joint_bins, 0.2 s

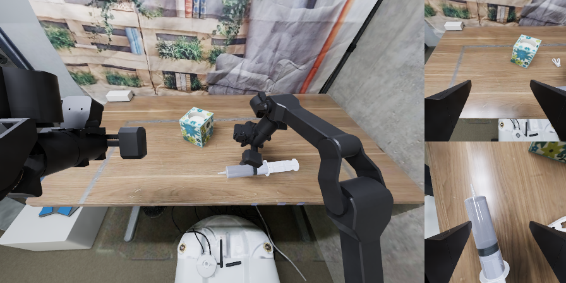R joints 12 134 123 -71 -20 -66, 462 -89 88, 5 36 -93, 98 -18 -1, 86. L joints 0 69 74 -44 -1 0, 352 252 290, 78 2 -63, 1 -100 -2, 86. Camera 95 23 554, 68 1 -73, 0 -100 -1

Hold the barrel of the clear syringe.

126 123 119 117 132 90 255 128 128 128 128 128 128 255
